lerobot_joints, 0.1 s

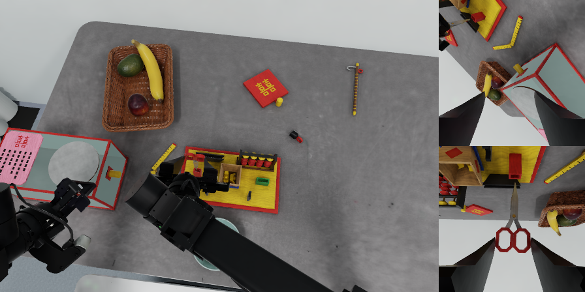R joints 63 120 101 -38 48 -132, 348 84 166, 81 -2 -59, 1 100 -1, 45. L joints 8 47 53 -57 16 139, 234 289 211, 62 -17 -77, -51 66 -55, 62. Camera 144 5 765, 38 4 -92, 11 -99 0
{"right_j1.pos": 62.8, "right_j2.pos": 119.9, "right_j3.pos": 100.7, "right_j4.pos": -38.1, "right_j5.pos": 47.7, "right_j6.pos": -131.6, "right_grip.pos": 52, "left_j1.pos": 7.9, "left_j2.pos": 47.4, "left_j3.pos": 52.5, "left_j4.pos": -56.6, "left_j5.pos": 15.7, "left_j6.pos": 139.0, "left_grip.pos": 71}

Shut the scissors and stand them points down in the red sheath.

{"right_j1.pos": 62.9, "right_j2.pos": 119.8, "right_j3.pos": 100.0, "right_j4.pos": -36.7, "right_j5.pos": 48.1, "right_j6.pos": -131.9, "right_grip.pos": 39, "left_j1.pos": 7.9, "left_j2.pos": 47.4, "left_j3.pos": 52.5, "left_j4.pos": -56.6, "left_j5.pos": 15.7, "left_j6.pos": 139.0, "left_grip.pos": 71}
